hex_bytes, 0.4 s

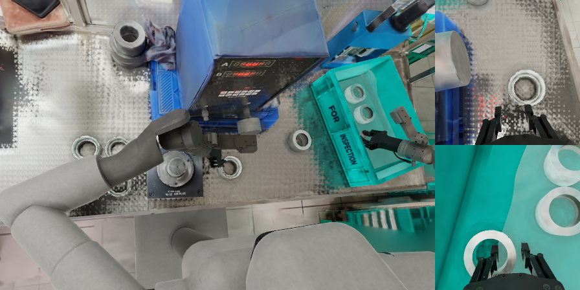R 760 831 253, -31 84 44, 81 -1 59, 33. L 222 785 151, 60 80 1, 3 -1 -100, 34. Camera 866, 25 94 22, 97 -25 0

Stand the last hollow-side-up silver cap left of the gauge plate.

95380A4D380086380E88584B811A9F7FE80080087C
